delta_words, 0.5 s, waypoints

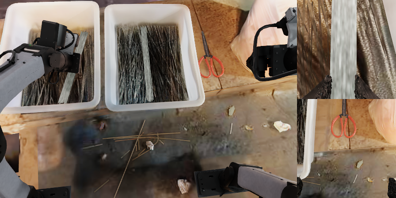R 326 440 265, -5 89 46, 99 0 11, 94. L -232 690 383, 6 89 44, 99 0 -13, 27. Camera 743, 6 94 34, 100 -6 0

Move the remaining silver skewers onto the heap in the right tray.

R right 0 L right 86 up 132 away 3 tipaway 2 ccw 6 tipright 4 close 27
